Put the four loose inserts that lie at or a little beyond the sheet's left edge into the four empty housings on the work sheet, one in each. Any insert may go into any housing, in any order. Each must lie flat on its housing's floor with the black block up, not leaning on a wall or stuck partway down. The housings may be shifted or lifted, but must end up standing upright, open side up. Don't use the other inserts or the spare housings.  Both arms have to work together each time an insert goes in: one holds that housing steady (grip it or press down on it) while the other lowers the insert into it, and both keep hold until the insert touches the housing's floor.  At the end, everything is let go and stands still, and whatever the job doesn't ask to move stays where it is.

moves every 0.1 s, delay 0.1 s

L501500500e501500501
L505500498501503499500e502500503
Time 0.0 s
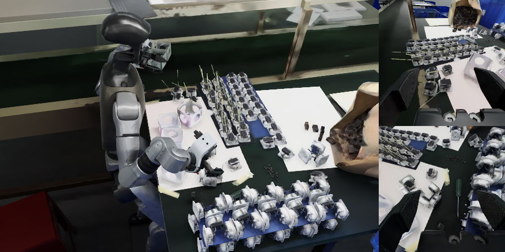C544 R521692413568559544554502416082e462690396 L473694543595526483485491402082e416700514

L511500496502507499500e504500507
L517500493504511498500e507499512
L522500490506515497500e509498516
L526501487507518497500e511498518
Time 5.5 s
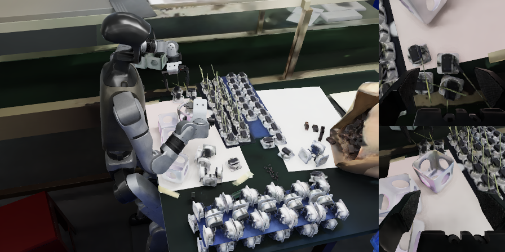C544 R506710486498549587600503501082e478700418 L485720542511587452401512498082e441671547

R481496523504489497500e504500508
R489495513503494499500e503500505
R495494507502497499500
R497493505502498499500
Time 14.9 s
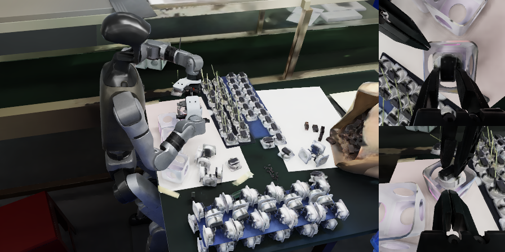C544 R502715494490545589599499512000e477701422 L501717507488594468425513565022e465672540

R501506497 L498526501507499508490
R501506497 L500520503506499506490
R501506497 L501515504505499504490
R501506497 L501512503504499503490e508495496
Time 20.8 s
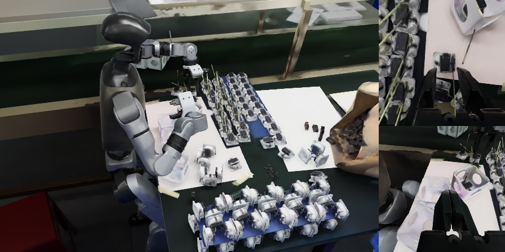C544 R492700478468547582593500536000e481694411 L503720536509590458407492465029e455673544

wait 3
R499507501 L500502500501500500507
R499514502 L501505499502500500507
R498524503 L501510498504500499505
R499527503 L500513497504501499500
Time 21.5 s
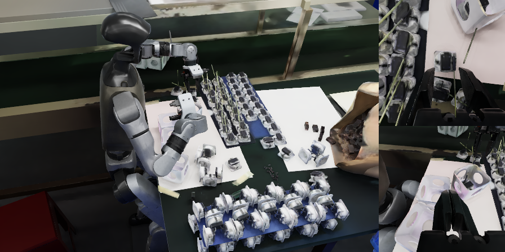C544 R492703479468546583593501536000e480695411 L504721537510591461407494464036e455673544

R498526503 L500513495504501500500
R499520503e496501498 L501510496503501500500
R498516503e497500498 L500510497503500500500
R497514502 L500511497503501500500e502498500
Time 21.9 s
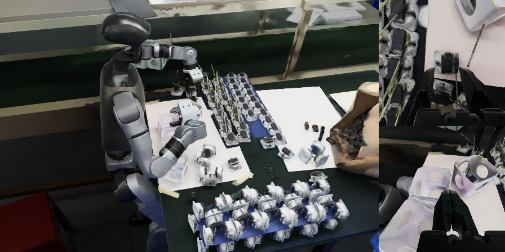C544 R492711479469548582593500536000e477697411 L504724536510593465407497464036e455674544

R496511503 L499511497e503498500
R497510502 L498509496501501502500
R498507501 L499506497
R498506501 L500505497501500501500
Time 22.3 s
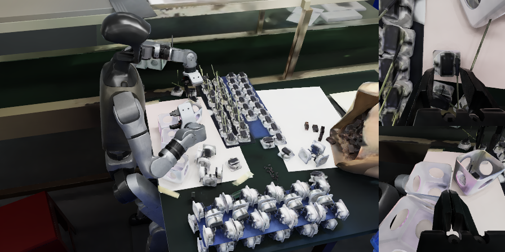C544 R492714480468547582593500536000e477697411 L503727536509594467407497464036e455674544

R498506501 L501506497
R498507501 L500507497502500501500
R498506500 L500506498
R498507500 L499505499
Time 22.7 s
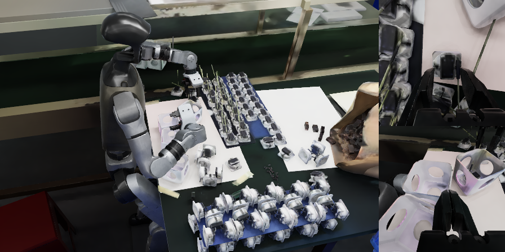C544 R492715480468546583593499537000e476697411 L503729535509595469407497463036e455675544

R497508499 L500504498
R497508499 L500503498
R497508498 L500503498
R498507498498501502500 L500503498
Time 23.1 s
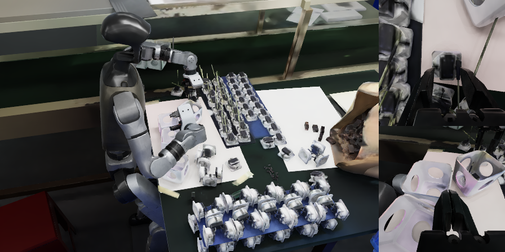C544 R492715480468545583593498537000e476697411 L504729535509595469407497464036e456675544

R498507498497501502500 L500503498
R497507498497501502500 L500503498
R497507498497501502500 L499503498
R497507498497501502500 L498503499
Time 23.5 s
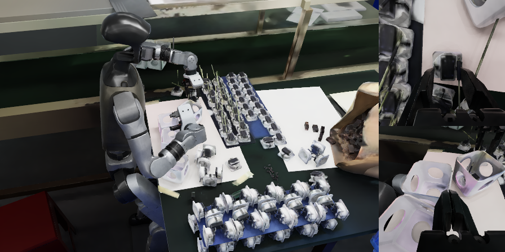C544 R492715481468545583593498537000e476697411 L504729535509595469407497464036e456675544

R497507498497501502500 L499502499
R497507498497501502500 L499502499500501501473
R497507498 L498502499500500501473
R497507498 L497502499500500502484
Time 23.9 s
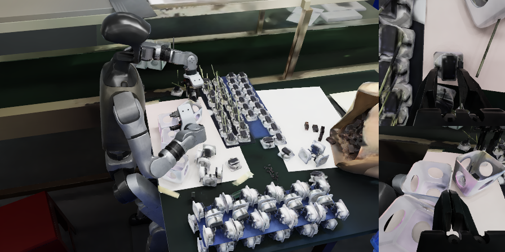C544 R492715481468545583593498537000e476697411 L504729535509595469407497464022e456675544

R497507498 L498501499500500501489
R497507498 L497494500497500499489
R497507498 L497487500494500497489
R497507498 L497474501489500493490
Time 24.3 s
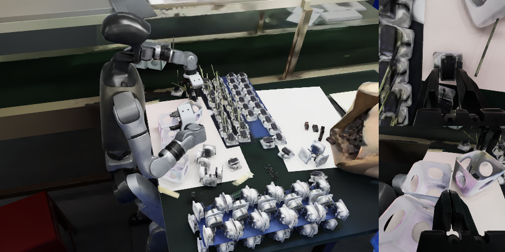C544 R492715481468545583593498537000e476697411 L502728536510594467407497463022e454673545

R498507498 L502461500486501488490
R497507498 L503456497484501484490
R497507498 L502456494483501483490
R497507498 L502463493486501486490
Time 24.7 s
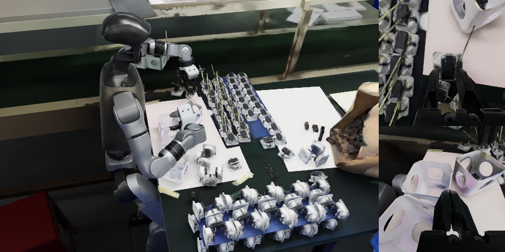C544 R492715481468545583593498537000e476697411 L500717536522585452407503463022e448670546

R497507498 L505469494489501488490
R497507498 L505480496493501492490
R497507498 L504487499497501495490
R497507498 L503492501499500497490
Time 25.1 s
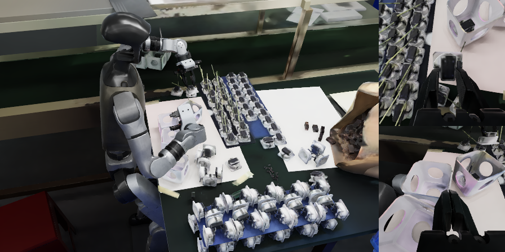C544 R492715481468545583593498537000e476697411 L501713534527580446407507464022e445668547

R497507498 L502493501
R497507498 L502493501
R497507498 L503493501
R498507498 L502496500
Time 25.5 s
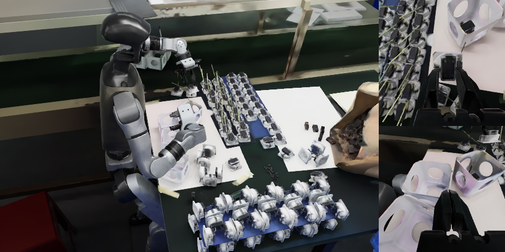C544 R492715481468545583593498537000e476697411 L501712535528579446407508464022e445668547

R497507498 L501497500
R498507498498500502500 L501498501
R497507498
R497507498497501502500
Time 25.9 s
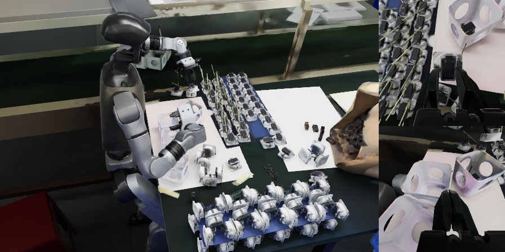C544 R492715481468545584593497537000e476698411 L501711535528579446407509464022e445668547

R497507498497501502500
R497507498497501502500
R498507498497501502500
R498507497497501502500
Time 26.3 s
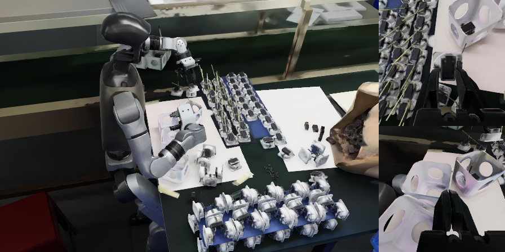C544 R492715481468545584593498537000e476698411 L502711535529579445407509464022e445668547

R497507497497501502500 L502499498e501501500
R497507498497500502500 L505497493498499499490e501501500
R498507498497500502500 L510494487495497498490e502502500
R497507498497500502500 L514491479492496497490e504502499
R497507497497501502500 L518487471489495496490e505503499
R498507497497501502500 L518484465488494497490e506504499
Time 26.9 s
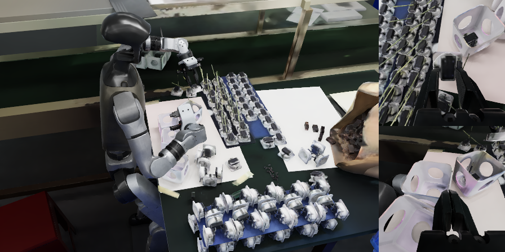C544 R492715481468545583593498537000e476698411 L507708527535572440410509459022e447669547

R498507497497501502500 L517483460486494499490e508505498
R497507497497501502500 L515481456486495501490e510504498
R498507498497501502500 L510481453487496503490e511504498
R498507498497501502500 L502484450488497506490e511504497
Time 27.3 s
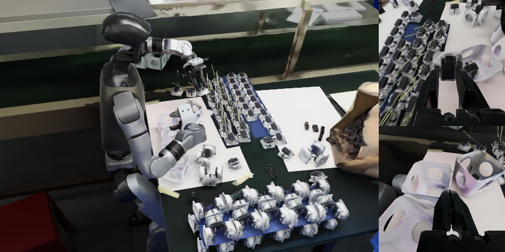C544 R492715481468545584593498537000e476698411 L513701515539562432412504453022e449670546

R497507497 L494488449490499508490e511505497
R497507498 L487489449493501509490e512504496
R497507498 L478494451497503511490e513504496
R497507498 L470499456501506511490e513503496
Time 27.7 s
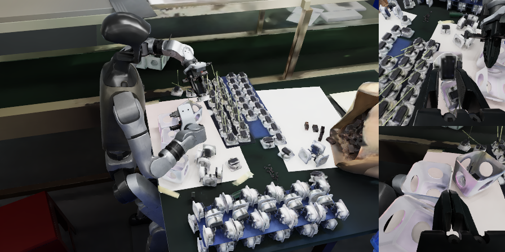C544 R492715481468545584593498537000e476698411 L510697497534559426412492453022e454671545

R497507497 L463504462506508511490e513502495
R498507497 L459508469510509510490e513502495
R497507498 L455513477514511509490e513502495
R498507497497500502500 L455517487516511507490e512502495
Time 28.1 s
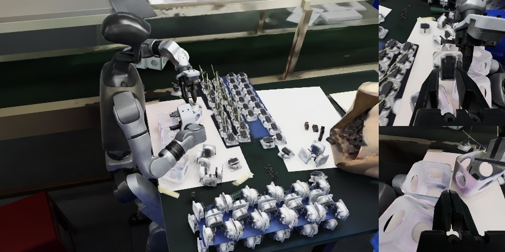C544 R492715481468545584593498537000e476698411 L498698485519568429409485461022e458672544

R498507497497500502500 L457518496518512504490e511501495
R498507497497501502500 L461518503519512502490e510501495
R498507498497501502500 L467517508519511500490e510500495
R498507498497501502500 L473516512518510499490e509500496
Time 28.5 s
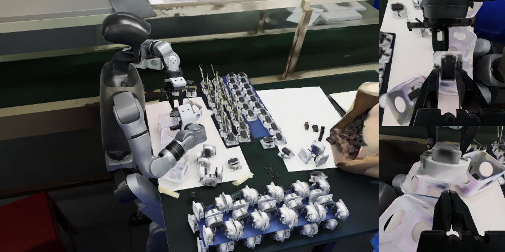C544 R492715481468545583593498537000e476698411 L485702484509582443405490472022e462672542

R497507498498501502500 L479515513515508499490e506500497
R497507498 L485512511512506499490e505501497
R497507498497501502500 L491508508508504499490e504501498
R498507497497501502500 L495505504504503500490e502501498
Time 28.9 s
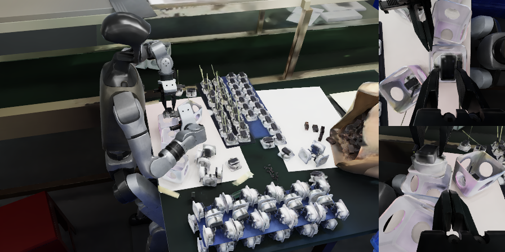C544 R492715481468544584593498537000e476698411 L479706488506589455402496479022e464672541

R498507497497501502500 L498503502
R497507497497500502500 L500503501
R498507497497501502500 L500503501
R497507497497501502500 L499503501
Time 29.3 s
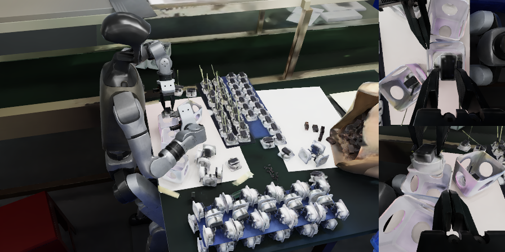C544 R492715481468544584593498537000e476698411 L479706488506589456402496479022e464672541

R498507497497501502500 L500502501
R498507497497501502500
R497507497497500502500
R497507497497501502500
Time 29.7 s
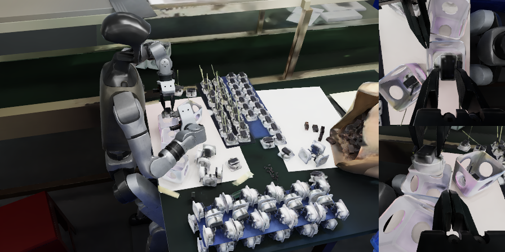C544 R492715481468544584593498537000e476698411 L479706488505590456402496479022e464673541

R498507497497501502500
R498507497497501502500 L500515498503500500490
R497507497497500502500 L501530495506500501490
R498507497497500502500 L500533495507500501490
R498507497497501502500 L501532499507499501490
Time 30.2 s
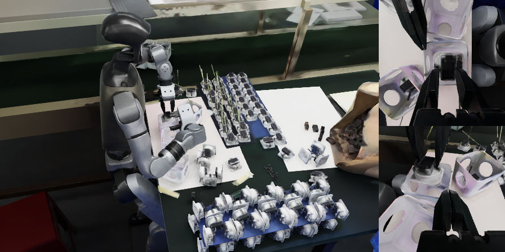C544 R492715481468544584593498537000e476698411 L479715487504592461402496480021e466675539

R498507497497501502500 L500529501506499501490e502503497
R497507498497501502500 L501527500505500500490e502500498
R497507498497501502500 L499522499504500501490
R497507497497501502500 L499517499
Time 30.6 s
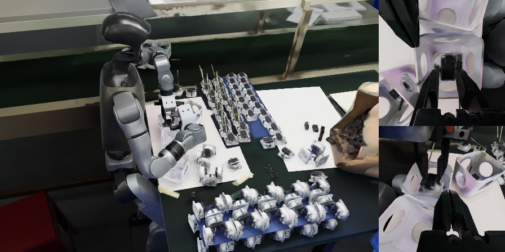C544 R492715481468544584593498537000e476698411 L479723487503594467402496479021e467677538

R498507497497500502500 L500512499
R497507497497500502500 L500510500501500500490e503494501
R498507497497501502500 L500509499e505492500
R497507498497501502500 L498508499501500500490
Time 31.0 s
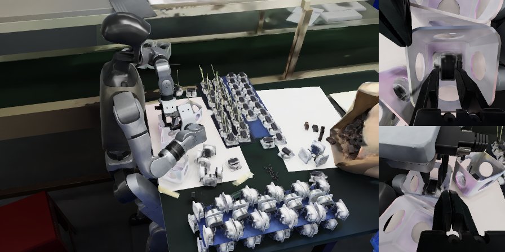C544 R492715481468545584593498537000e476698411 L480726487504595468402497478021e467677537

R497507498497501502500 L496507498
R497507497497501502500 L498505499
R497507497497501502500 L499505498500501501490e504495499
R498507497497500502500 L500505498e505494499
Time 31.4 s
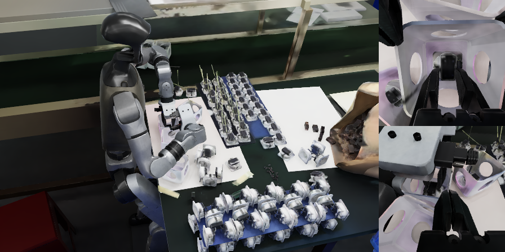C544 R492715481468545584593498537000e476698411 L480728487504595469402497479021e468676537

R498507497497500502500 L498505499
R498507497497500502500 L497504500
R498507497497501502500 L497503500
R498507497497501502500 L497503500
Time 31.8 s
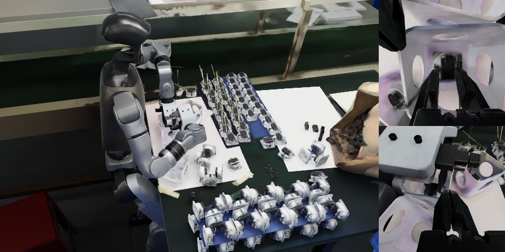C544 R492715481468545584593498537000e476698411 L480729486504595468402497479021e469674537

R497507497497501502500 L497503500
R497507497497501502500 L497503500
R497507497497501502500 L497503500
R498507497497501502500 L497503500
R498507497497501502500 L497503500
R497507497497500502500 L497503500501500501514
R497507497497500502500 L497503500501500501508
R498502497497501502500 L497499500
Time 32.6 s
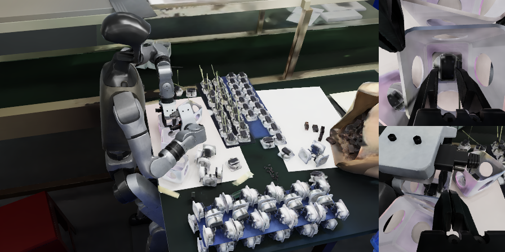C544 R492715481468545584593498537000e476697411 L480729486503595468402497480030e469674537

R498498496497501502500 L498495502500499501500
R498488488497501502500 L498483501499499500500
R499479481 L498472500497500500500e501477506
R498471473 L498462497495501499500e500469508
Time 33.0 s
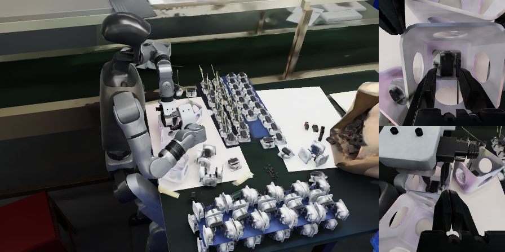C544 R493711476469548582594500535000e476695407 L481723487505595468402498478029e468670539

R499470467 L497459497493501500500
R500471464 L493461496492501502500
R501471465e493474472 L496461496493501501500
R500477473e495475477 L496470496494501500500
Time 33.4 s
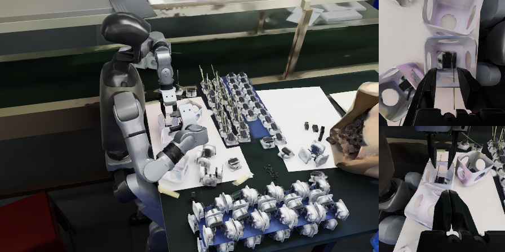C544 R494703465469548582594501535000e475690401 L480711488506593463403497478029e467662541

R499482481 L497478496495501500500
R499490493504499500500 L497488497497501501500
R500496496 L499493497
L499497498
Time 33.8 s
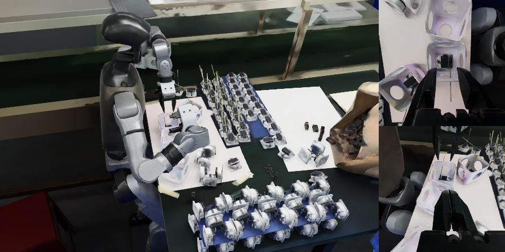C544 R493699460468546583593499536000e474685396 L479706487505591459402496479029e465658542

L500498498
L500498498
hold
hold
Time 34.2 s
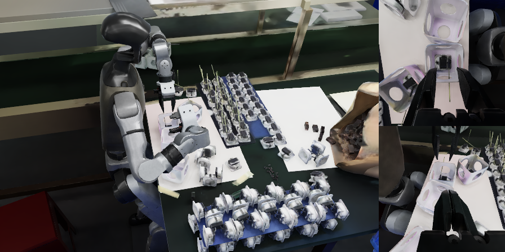C544 R493699460468546583593500536000e474685396 L479706486504591459402495480029e465658542

hold
hold
L504500501499498499500e499501501
L514499502498493498500e497505502
L528498505496485496500e495510503
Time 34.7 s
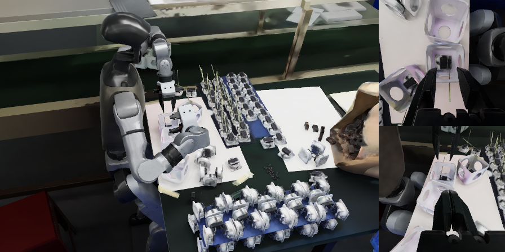C544 R493699460468546583593500536000e473685396 L480706487505591458403495477029e465659542

L542497511494476494500e492515504
L553498522494469492500e488519506
L559500538495462492500e484520506
L559503555497457492500e481520506
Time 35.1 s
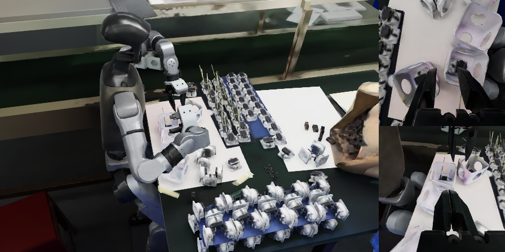C544 R493699460468546583593500536000e473685396 L494707492524587457415497447029e461665544

L552508572500453494500e477519506
L540511586503452496500e476516505
L524515595506453499500e476513504
L508516597508455502500e476511503
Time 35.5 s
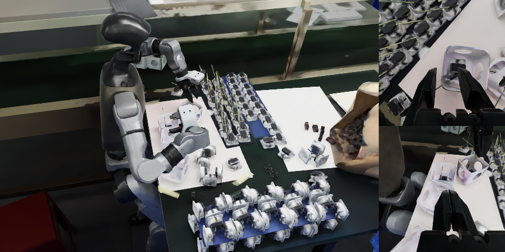C544 R493699460468546583593500536000e473685396 L507715521544588482464499407029e452672545

L494516591509460503500e478508502
L485513580509466504500e480505502
L482509563508474503500e483502502
L487502543506483502500e490500501
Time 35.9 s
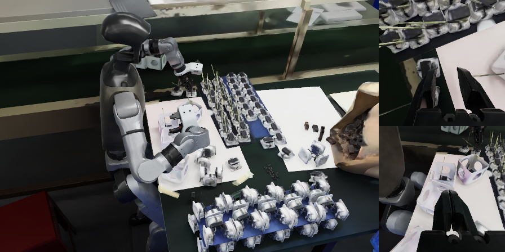C544 R493699460468546583593500536000e473685396 L502721543541591504499504400029e446675546

L494498523504492500500e494499501
L499496510503497499500
L499498505
L500498503
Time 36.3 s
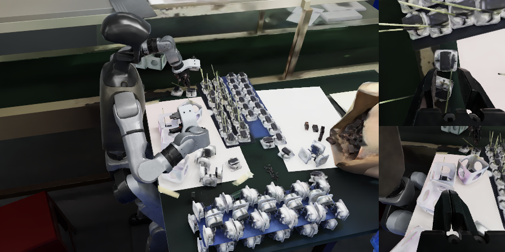C544 R493699460468546583593500536000e473685396 L500721549540591509507507400029e444675546

L500498502
L501498501
L501498501
L500498502
L500498502
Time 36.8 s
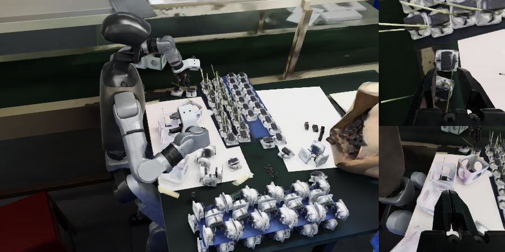C544 R493699460468546583593500536000e473685396 L500720549540591510506508401029e444675546

hold
hold
hold
R500507498 L501503500498500501507
R500513495500498500500 L502505500497500502507
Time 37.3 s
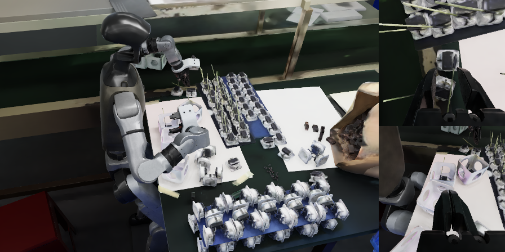C544 R493699460468545583593500536000e473686396 L501720549540591509506508400031e445675546

R501524491499496500500 L502510501495500504505
R501528490498495499500e500498499 L502514501494500505500
R500528490498495499500e502495498 L501515501494500505500
R499522492499496500500 L500513500496500504500e506495500
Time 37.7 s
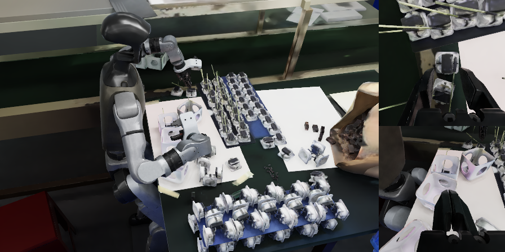C544 R494707456464547581591501541000e472687397 L502723550537593504506502400036e447674546

R499517496501497500500 L499512500497500504500e505495500
R500514496 L499511499497500503500
R500514496e505494498 L499511498496500503500
R500511497499498500500e506492497 L500509499497500503500
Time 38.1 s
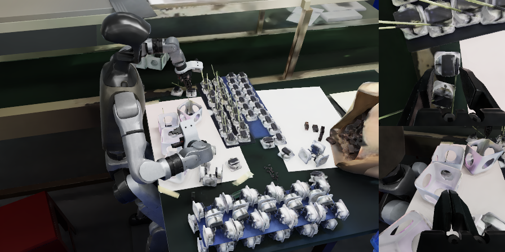C544 R494713455462547580590500543000e473686397 L502726550534594500506498400036e449673546

R499508498 L501507499498500502500
R498506501 L500507499
R499506500 L499508499499500502500
R500507500 L499508499
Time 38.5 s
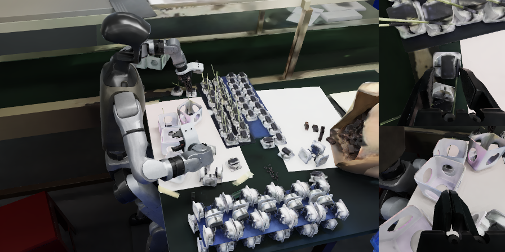C544 R494715455461546580590500544000e474685396 L503728550533594499506497400036e450674545

R500506500e505493498 L499507500
R499507499e506492497 L500505499
R499508498 L500504499500500502500
R498508499 L500503499
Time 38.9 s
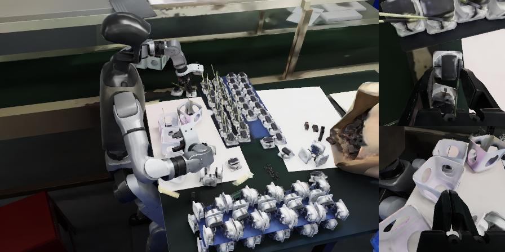C544 R494715455461544580589498545000e475684396 L502729550532595499506497400036e450674545

R499508498497501501500 L499503499
R499507498497501501500 L498503499
R499507498497501501500 L499502499
R499507497496501502500 L499502498
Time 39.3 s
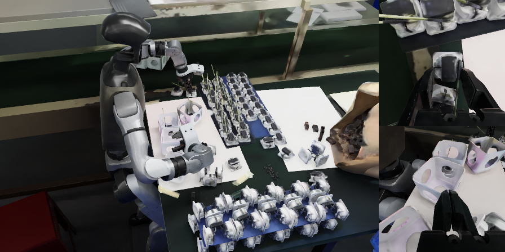C544 R494715455461544581589497545000e476684396 L503729550531595499506497400036e451674545

R499507497496501502500 L499502499
R499507498497501502500 L499502499
R499507497497501501500 L499502499
R499507497497501501500 L499501499
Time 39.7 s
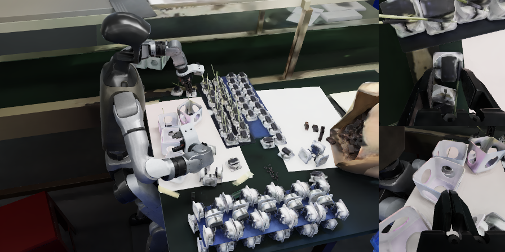C544 R494715455460544581589497545000e476684396 L503729550531595499506497400036e451674545

R499507497497501501500 L499501499
R499507497496501502500 L499501499
R499507497496501502500
R499507497496501502500
R499507497497501501500
R499507497497501501500
R499507497497501501500
R499507497496501502500
R499507497496501502500 L499501499499500500473
R499507497496501502500 L499501499499500500473
R499507497497501501500 L500500498499500500484
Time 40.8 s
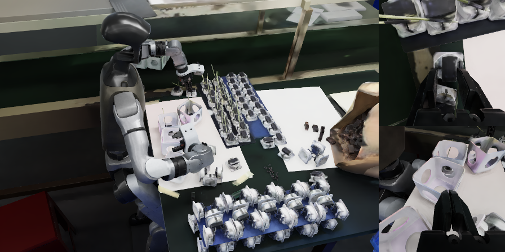C544 R494715455460544580589497545000e476684396 L503729550531595499506497400021e451674545

R499507497497501501500 L499500500500500500489
R499507497497501501500 L499494500500500498489
R499507497496501502500 L499487499500500496489
R499507497497501502500 L500476498501501493490
